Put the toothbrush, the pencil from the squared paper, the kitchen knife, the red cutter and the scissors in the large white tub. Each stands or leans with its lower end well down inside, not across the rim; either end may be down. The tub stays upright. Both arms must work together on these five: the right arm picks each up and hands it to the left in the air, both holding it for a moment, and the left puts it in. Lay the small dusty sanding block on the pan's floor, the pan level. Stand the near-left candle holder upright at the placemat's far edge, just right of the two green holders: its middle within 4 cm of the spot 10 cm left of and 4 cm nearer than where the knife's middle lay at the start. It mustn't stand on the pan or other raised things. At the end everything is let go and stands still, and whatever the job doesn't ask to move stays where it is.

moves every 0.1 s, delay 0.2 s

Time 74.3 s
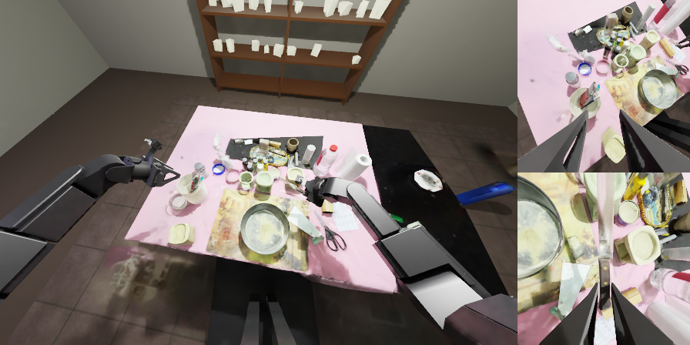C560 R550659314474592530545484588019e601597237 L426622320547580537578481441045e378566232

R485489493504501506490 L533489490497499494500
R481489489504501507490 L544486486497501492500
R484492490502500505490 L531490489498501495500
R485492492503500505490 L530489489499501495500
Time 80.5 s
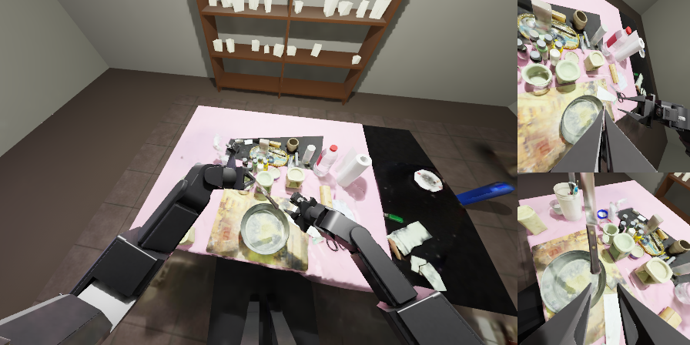C560 R528641295446567551563492578037e596599207 L494617311567569527574442465002e414598238

R534507496495506496500 L461474509507496508499
R535511494494506496500 L461474508507496508499
R536513492492506496500 L460474509507496509499
R538516492492507495500 L462474508507496509499
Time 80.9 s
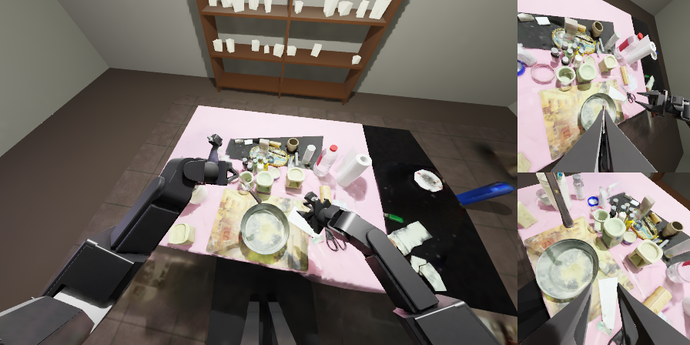C560 R540643293453573550568495573037e601595203 L481610313558574533581452467002e406594237

R537517493493507495500 L461475509507496509499
R536519491492507495500 L461476507506496508499
R536519491491507495500 L460477508506496509499
R534521491491507495500 L459479508506496509499
